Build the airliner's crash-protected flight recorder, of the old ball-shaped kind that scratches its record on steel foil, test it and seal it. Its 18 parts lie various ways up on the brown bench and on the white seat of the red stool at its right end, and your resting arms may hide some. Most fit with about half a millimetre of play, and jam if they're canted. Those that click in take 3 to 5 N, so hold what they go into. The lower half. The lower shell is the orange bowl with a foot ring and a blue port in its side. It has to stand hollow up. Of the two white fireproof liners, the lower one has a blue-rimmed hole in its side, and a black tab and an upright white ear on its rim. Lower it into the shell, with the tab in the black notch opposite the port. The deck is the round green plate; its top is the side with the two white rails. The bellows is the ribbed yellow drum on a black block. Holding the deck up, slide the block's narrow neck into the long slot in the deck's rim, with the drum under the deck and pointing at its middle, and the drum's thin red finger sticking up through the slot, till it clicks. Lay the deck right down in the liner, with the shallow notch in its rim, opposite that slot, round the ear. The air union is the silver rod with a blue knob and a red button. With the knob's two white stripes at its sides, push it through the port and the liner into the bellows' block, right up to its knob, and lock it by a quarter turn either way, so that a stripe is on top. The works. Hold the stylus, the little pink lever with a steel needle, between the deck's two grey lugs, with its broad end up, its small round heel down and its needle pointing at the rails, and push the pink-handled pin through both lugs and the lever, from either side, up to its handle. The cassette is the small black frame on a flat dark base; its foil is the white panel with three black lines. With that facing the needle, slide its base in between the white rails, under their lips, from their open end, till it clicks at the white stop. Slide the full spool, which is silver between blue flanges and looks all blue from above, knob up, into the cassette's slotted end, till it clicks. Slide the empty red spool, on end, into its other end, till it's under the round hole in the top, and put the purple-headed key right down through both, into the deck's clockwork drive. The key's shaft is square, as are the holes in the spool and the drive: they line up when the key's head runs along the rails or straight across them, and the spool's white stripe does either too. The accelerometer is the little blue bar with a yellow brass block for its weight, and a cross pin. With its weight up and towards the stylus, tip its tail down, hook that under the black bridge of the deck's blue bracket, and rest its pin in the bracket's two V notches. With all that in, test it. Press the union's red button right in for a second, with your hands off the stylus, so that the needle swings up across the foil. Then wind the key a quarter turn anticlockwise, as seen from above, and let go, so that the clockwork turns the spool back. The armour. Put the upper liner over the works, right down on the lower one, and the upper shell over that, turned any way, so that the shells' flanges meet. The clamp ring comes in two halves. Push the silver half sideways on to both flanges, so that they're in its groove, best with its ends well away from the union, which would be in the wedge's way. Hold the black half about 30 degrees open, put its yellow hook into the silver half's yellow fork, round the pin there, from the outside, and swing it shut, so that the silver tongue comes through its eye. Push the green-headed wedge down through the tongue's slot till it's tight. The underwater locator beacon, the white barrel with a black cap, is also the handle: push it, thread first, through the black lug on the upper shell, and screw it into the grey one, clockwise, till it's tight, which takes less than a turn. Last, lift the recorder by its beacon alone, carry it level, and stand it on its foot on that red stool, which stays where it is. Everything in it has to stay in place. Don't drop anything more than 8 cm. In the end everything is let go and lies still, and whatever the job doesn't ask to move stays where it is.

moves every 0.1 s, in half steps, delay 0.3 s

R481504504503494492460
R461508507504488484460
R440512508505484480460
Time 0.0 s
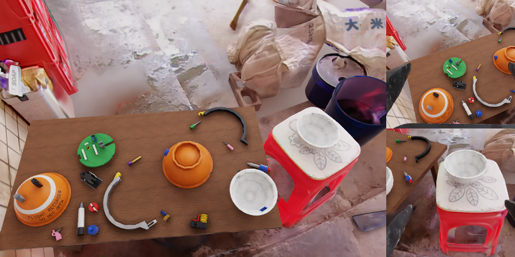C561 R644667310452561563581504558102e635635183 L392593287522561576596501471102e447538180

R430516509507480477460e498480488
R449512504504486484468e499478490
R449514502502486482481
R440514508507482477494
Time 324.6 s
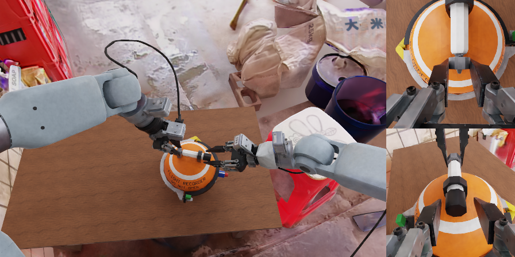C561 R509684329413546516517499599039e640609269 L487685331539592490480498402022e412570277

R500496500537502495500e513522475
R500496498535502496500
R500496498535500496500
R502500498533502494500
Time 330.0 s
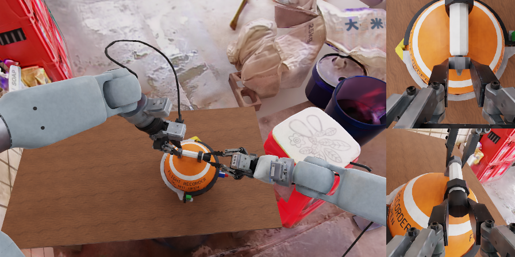C561 R509683328415543530517470594022e644620259 L487685331539592490480498402022e412570277

R499500506465500508490
R501500506465500506490
R501500506465500506490e492516515
R501500508465500506490e492520515
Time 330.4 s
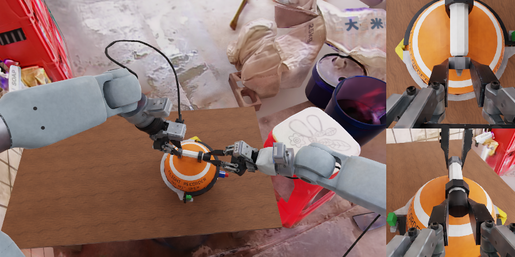C561 R509683328412544517518498598022e643621262 L487685330539592490480498402022e412570277

R499500508465502508490
R501500508465502508490
R501500506465500508490
R501500508465500508490
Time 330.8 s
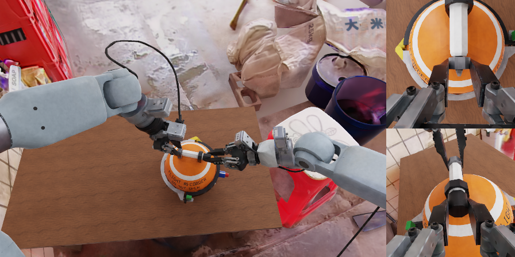C561 R509683328410543505518526595022e641623266 L487685330539592490480498402022e412570277

R501500508465500508490
R501500506463500507490
R501500508463502507490
R501500508465502508490e486522516
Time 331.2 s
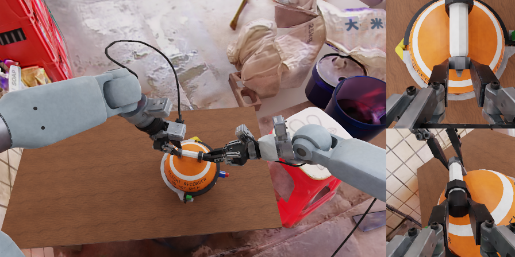C561 R509682328408537493515551584022e639624270 L487685330539592490480498402022e412570277

R501502506465500508490e486524516
R501500508463500507490
R501502506463502507490
R501502506463502507490
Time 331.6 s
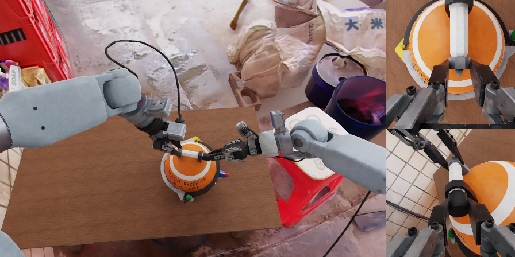C561 R508682328406529484511573567022e636627274 L487685330539592490480498402022e412570277

R501502506463500507490
R501502506463500507490
R501502506463502507490e480494528
R501502504463502509490e480490528
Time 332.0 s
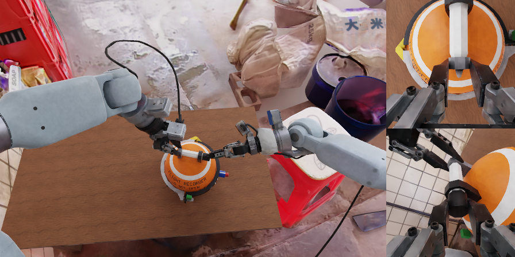C561 R508682328404519477507589544022e633630278 L487685331539592490480498402022e412570277

R502504502463500507490
R502504500463500505490
R502504500471498504490e464452548
R502504498477498503490
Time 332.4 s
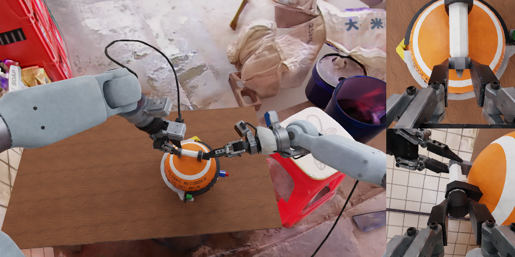C561 R508682329403505475501598518023e628628284 L487685331539592491480498402022e412570277

R502504498488498500490
R500504498e491488511
hold
hold
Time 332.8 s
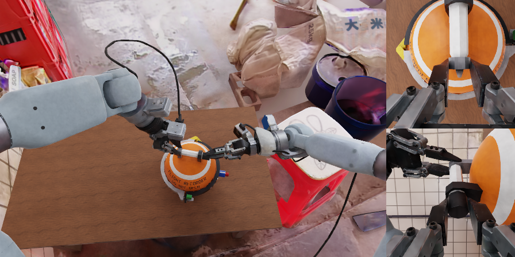C561 R509682329403498474498600502023e624623291 L487685331539592490480498402022e412570277

hold
hold
R502502500500500500517 L500500500500500500518
R504500502500500500517 L498500502500500500518
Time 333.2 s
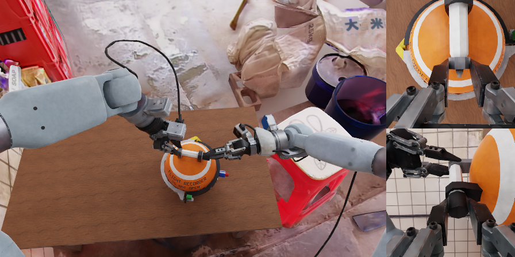C561 R509682329403498474498600502023e623622292 L487685331539592490480498402022e412570277

R504500502500500500514e491486509 L500500502500500500515
Re491486509 L506496503500500498505
L496476503
R498498498 L483456504
R519496494502498500500 L465448508
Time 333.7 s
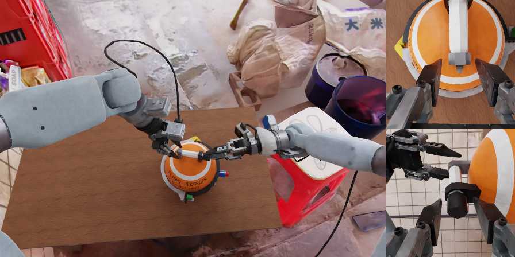C561 R509682329403499474498600502039e622621292 L486685331538592490480498402038e411569276

R541496491504498499500e506470497 L451452502
R543500497e502466498 L460468501
R522504499509496491500 L454480496
R508504501516492486500 L439488488e478488465
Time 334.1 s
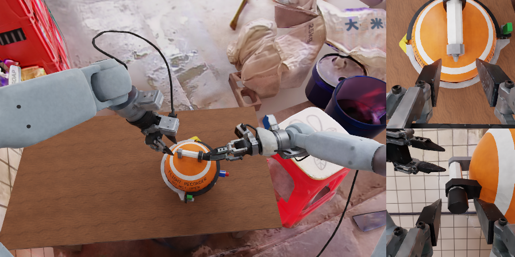C561 R513681328404499473498600503039e622619292 L480676330539592490480497402038e408567272

R501496504520492486500 L435490488e477490463
R498496502520490486500e482450512 L433490487
R496496501520490484500e476444517 L431492485
R494498501518490484500 L435492488
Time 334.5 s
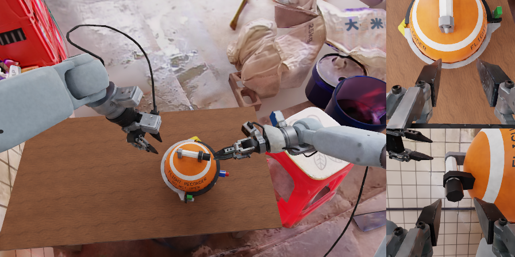C561 R516682329405509470506599513039e621612293 L468673329539592490480498402038e403566265

R496498501518490484500 L435490486
R494500501522488483500 L433490487
R494496501518490486500e468444512 L444492493e489494472
R492494501520488484500e460434513 L452492494e495490477
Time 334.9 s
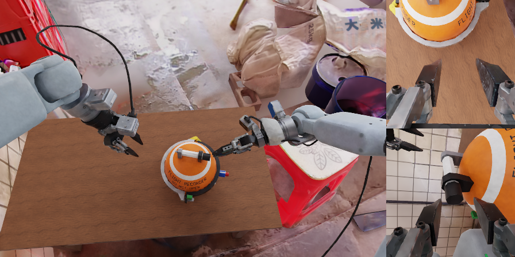C561 R515682330409524466515595527039e618602295 L455671326539592490480497402038e397566258

R496500501527486479500 L451492492
R491492509531486482500 L468496496
R487488508530484484500e466440500 L492498501
R484484512532484486500e462438499
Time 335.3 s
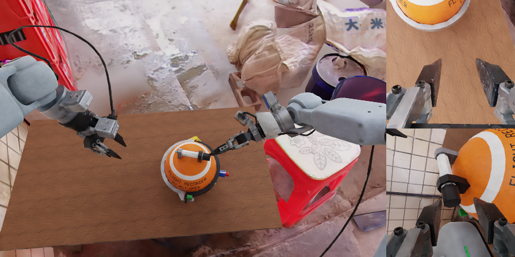C561 R514682331416542464524586544039e612592296 L444670323539592490480498402038e394566253

R486482514532484486500
R484482514532486486500 Le510488501
R480480512534486486500 Le512486502
R475474505532484484500
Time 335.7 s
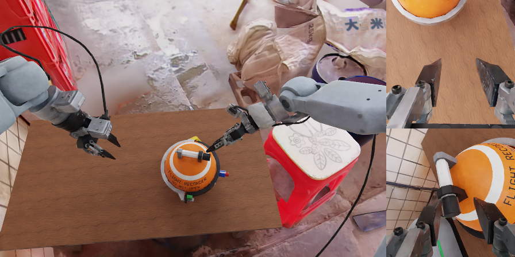C561 R511680334426558467527571565039e607581295 L442670323539592490481498402038e394566252

R473474503533486482500e466438480
R474478497531486480500
R481484490527486477500
R484490484524486473500
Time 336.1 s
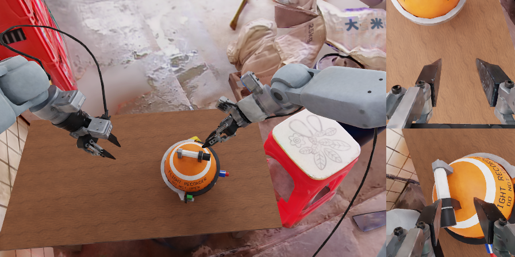C561 R506676337436573477527549583039e602571292 L443669323539592490480498402038e394565252

R484492480522486471500
R485496478520486470500e423436474
R488498480518488472500e421442474 Le510488499
R496500487510492481500 Le510488501
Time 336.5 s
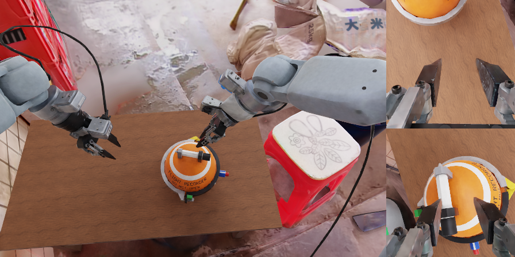C561 R503674336453587487526528592039e592560288 L443669323539592490480498402038e395565252

R498500488508494485500
R497502490510494483500
R492500485510492483500
R495500489508494487500
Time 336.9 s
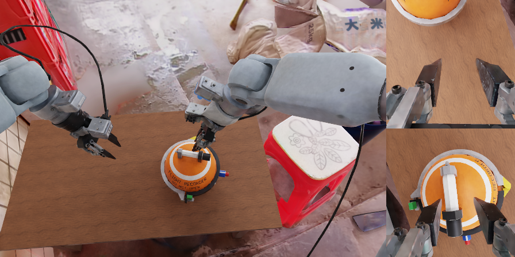C561 R501674333468594493524515596039e580551284 L443669324539592490480498402038e396564252

R495498489508494487500
R495500489508494485500
R495500489505496491500
R501500494 Le508490499
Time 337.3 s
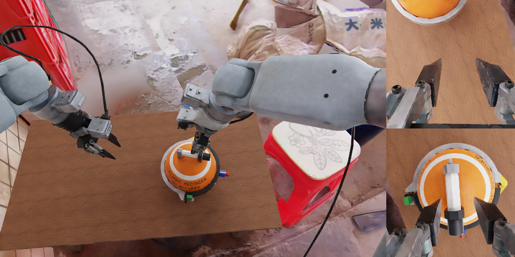C561 R500674332478598499521506598039e574548282 L442669323539592490480498402038e396563252

R504500499 Le508490499
hold
hold
hold
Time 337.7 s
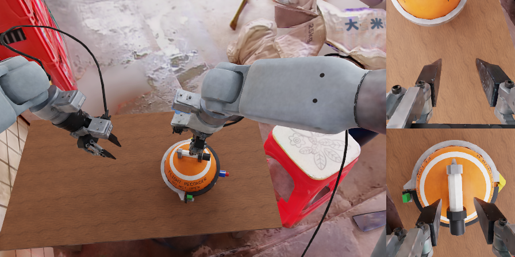C561 R499673331482598501519503598039e570546281 L443669324539592490480498402038e397563252

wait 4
R498518500500500500495
R496530499500500500495
R497532496
R496526498
R496522499
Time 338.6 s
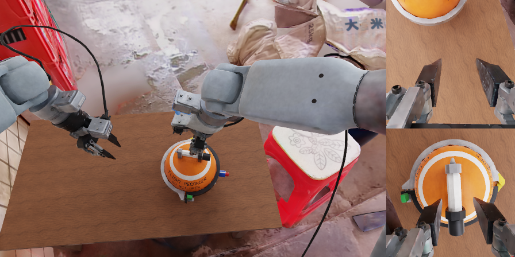C561 R499676331482598501519502598035e570547282 L443669323539592490480498402038e397562253

R496518499
R496514499
R496514501
R496514501
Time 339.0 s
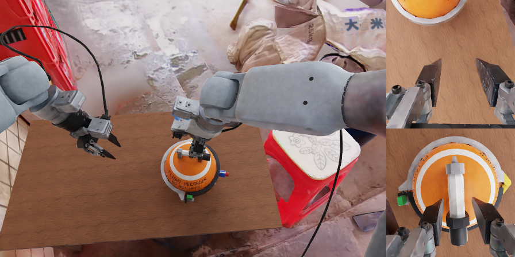C561 R499680330483598501519503598035e569549284 L443669323539592490480498402038e397562253

R496514501
R496512503e506514515
R498508502e507512511
R496500501
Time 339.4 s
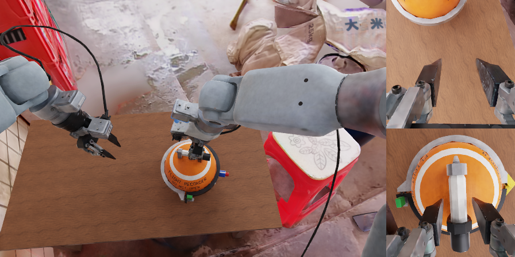C561 R498683330483598500519503598035e568550286 L443669323539592490480498402038e397562253

R498498504500502500465
R498498504500502500465
R497498506502500502478
R496498503502500502482
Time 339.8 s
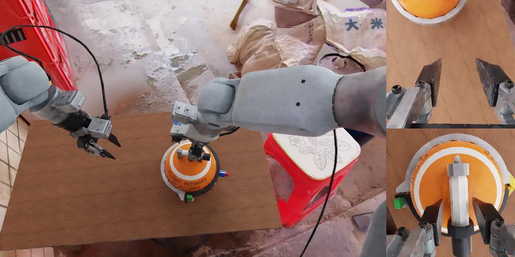C561 R498684330483599500519503598022e568551287 L443669323539592490480498402038e397562253

R496498501500500500482
R498498502500500500482
R498498502
hold
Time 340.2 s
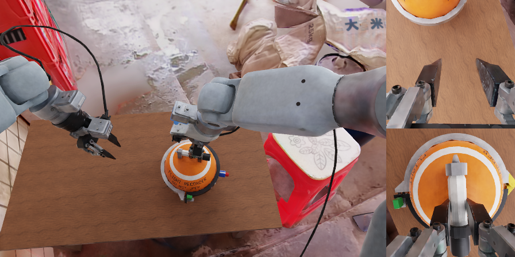C561 R498684330483599501520503598019e568551287 L443669323539592490480498402038e397562253

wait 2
R500480502
R504462502
R515450510
R526448519504504502490
R545462524502506500490
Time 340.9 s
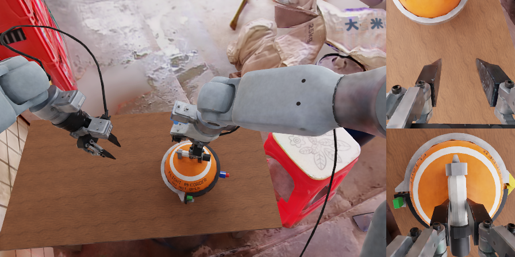C561 R499682329484599499519504598019e569550286 L443669323539592490480498402038e397562253

R559476524502506500490
R569486525502508500490
R571488525502508500490
R556490521e519490480
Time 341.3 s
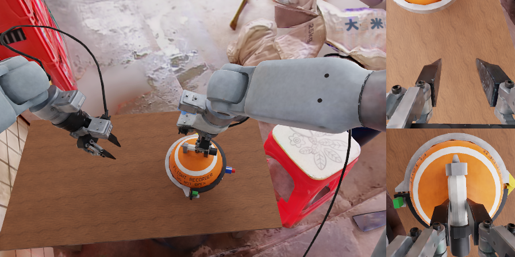C561 R506675332484599500521504598019e575548282 L443669323539592490480498402038e397562253

R556492521502506500490e515490480
R564492522502506500490
R573492526502506500490
R571492525500508502490
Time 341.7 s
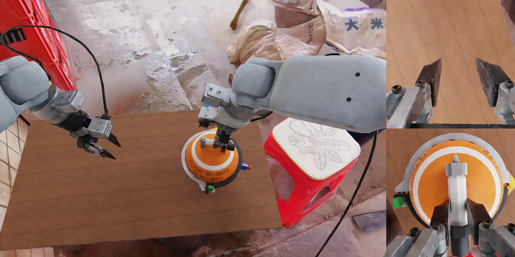C561 R518675336483599501524503597019e581547279 L443669323539592490480498402038e397562253

R569490527500508502490e520496482
R569490529502508500490e514492482
R573488532504508499490
R573490530504508501490
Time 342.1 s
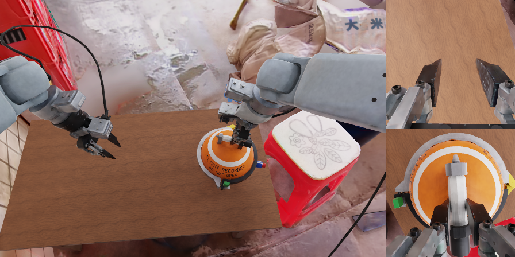C561 R532675339483599500528505596019e587547276 L443669323539592490480498402038e397562253

R569490527502506502490
R569490529502506500490
R571490529502508500490e517500490
R571488529502508500490e517502490
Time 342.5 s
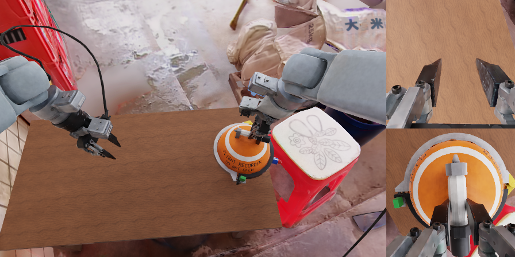C561 R546674343484599501532504595019e591547274 L443669323539592490480498402038e397562253

R573490530502508500490
R573490530504508501490
R571490529504508501490
R571490527502508500490
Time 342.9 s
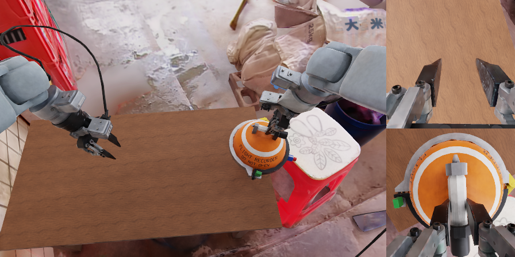C561 R560674347484599502535504593019e596548273 L443669324539592490480498402038e397562253

R573490530502508500490
R573492528502506500490e543522495
R571492525502506500490e549526494
R569492527502508502490
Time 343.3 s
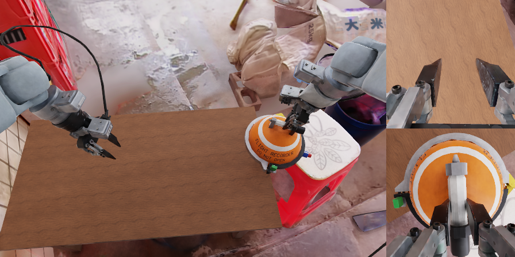C561 R574673352484599503539504592019e601551272 L443669324539592490480498402038e397562253

R565490529502508500490
R573492528502508498490
R575492528502508500490e543532497
R565492525502506500490e545534496
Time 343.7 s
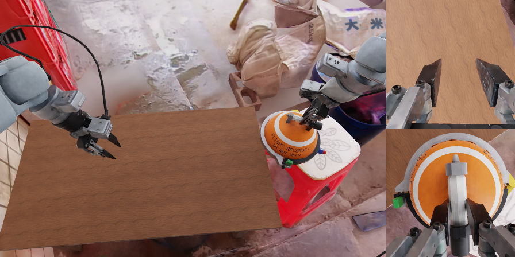C561 R587673356484599503543504590019e609556272 L443669324539592490480498402038e397562253

R561492528502506500490
R561488528502506502490
R552490523504506501490e524522499
R558492522502506498490e527526497
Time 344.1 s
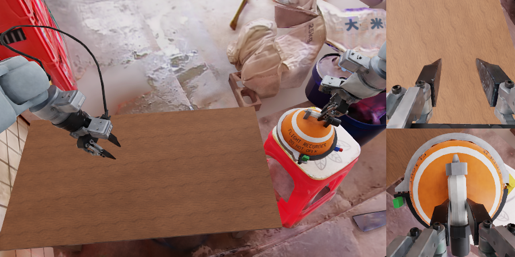C561 R601673359484599503546504589019e615561272 L443669324539592490480498402038e397562253

R557492524502506500490
R559490528504506501490
R561490526504506501490
R550498519502506500490
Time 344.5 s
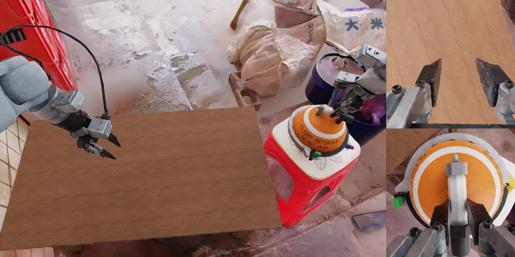C561 R612673363484599504549504587019e618565274 L443669324539592490480498402038e397562253

R544504518
R525500511
R513508508
R505514507500502500490
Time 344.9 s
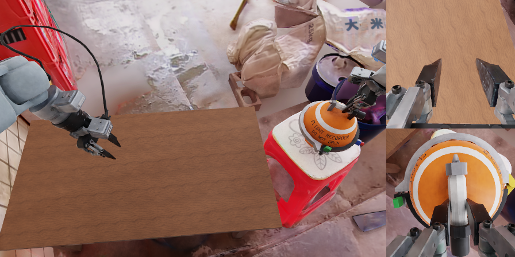C561 R622673366484599505551503586019e619569276 L443669324539592490480498402038e397562253

R503512506
R501506506e508512501
R499504508e508510499
R499506508
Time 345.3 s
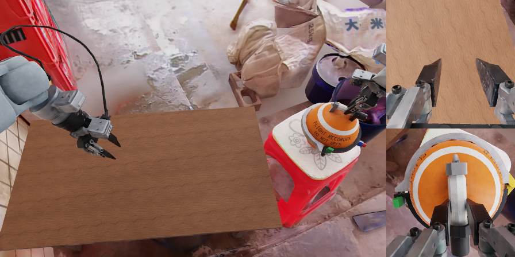C561 R624677366485599504552504586019e620571278 L443669324539592490480498402038e397562253

R499504504
R499504504
R499504506
R498504504
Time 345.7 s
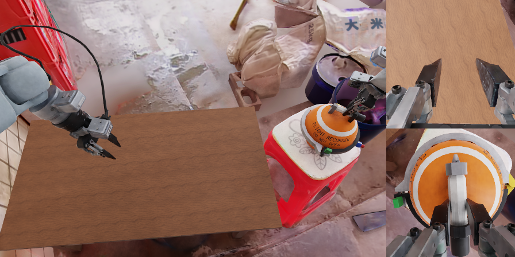C561 R624679367485599505552504585019e621573278 L443669324539592490480498402038e397562253

R498502504
R497498506
R497496506
R499494504
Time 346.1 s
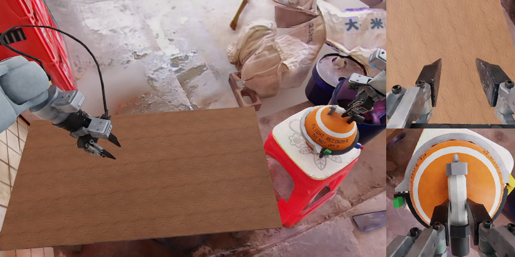C561 R624681367485599505552504585019e621574278 L443669324539592490480498402038e397562253

R499494504
R499494504
R499496504
R499496504
R500496502
R500496502
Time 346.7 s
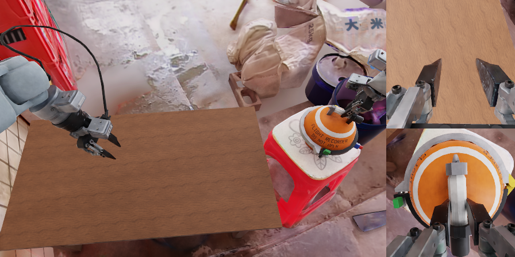C561 R624681367485599505552504585019e621574278 L443669324539592490480498402038e397562253

hold
hold
hold
R502500500500500500526
R504502501500500500526
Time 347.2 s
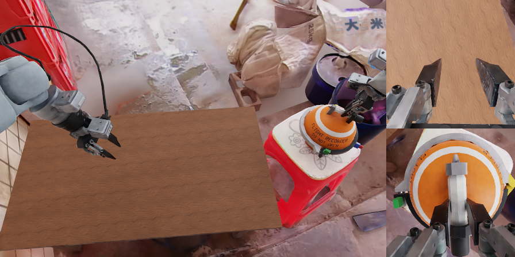C561 R624681367485599505552503585019e621574278 L443669324539592490480498402038e397562253

R506504499500500500521
R504514488496500499506
R508490485
R512464483
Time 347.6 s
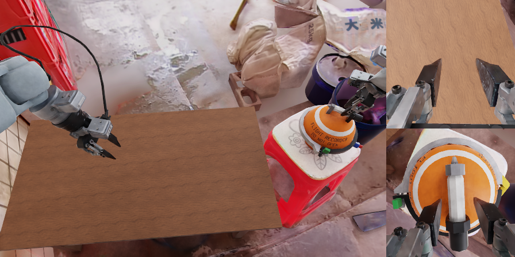C561 R624679369484598508552502585043e621573278 L443669324539592490480498402038e397562253

R518446486
R518442484
R518444486
R518450488e502488486
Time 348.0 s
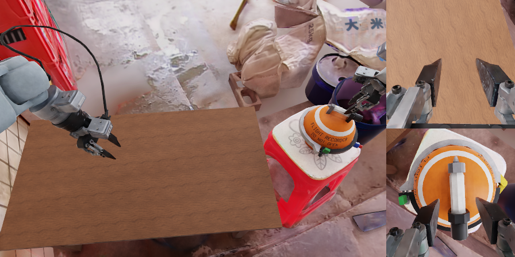C561 R625671368483598507552503585044e621571276 L443669324539592490480498402039e397562253

R511478489e503498492
R503500494
R506516489
R506516489
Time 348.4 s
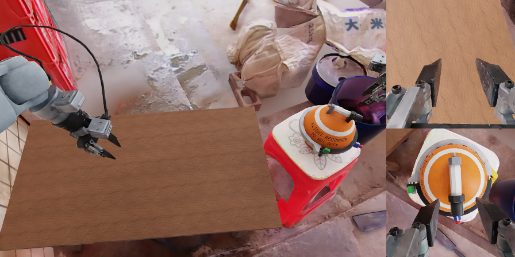C561 R627659367484598508552502585044e621568273 L443669324539592490480498402039e397562253

R506516489
R506516489
R503514490
R501510492
R501506496
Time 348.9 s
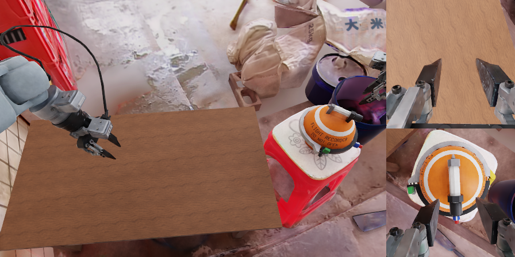C561 R627660367484599507552502585044e621568273 L443669324539592490480498402039e397562253

hold
hold
hold
hold
